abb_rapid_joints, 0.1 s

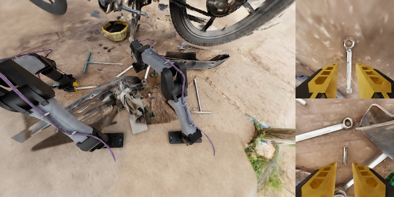R joints 29 148 131 -52 1 1, 505 41 34, 31 15 -94, 47 -88 1, 30. L joints 37 136 106 -63 0 -59, 354 505 27, -4 -2 -100, 99 10 -4, 35. Camera 60 3 589, 33 -3 -94, -4 -100 2
T_ROB_R: MoveAbsJ [29.3,148.1,130.6,-52.4,1.1,1.1], vmax, fine, tool0;
T_ROB_R: g_MoveTo 29.8;
T_ROB_L: MoveAbsJ [36.8,136.2,106.5,-62.7,-0.5,-59.2], vmax, fine, tool0;
T_ROB_L: g_MoveTo 34.8;

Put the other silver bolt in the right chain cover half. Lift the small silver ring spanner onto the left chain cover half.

T_ROB_R: MoveAbsJ [29.0,151.3,132.6,-50.8,0.3,1.4], vmax, fine, tool0;
T_ROB_R: g_MoveTo 30.2;
T_ROB_L: MoveAbsJ [37.6,137.5,106.2,-59.7,0.1,-58.9], vmax, fine, tool0;
T_ROB_L: g_MoveTo 35.6;
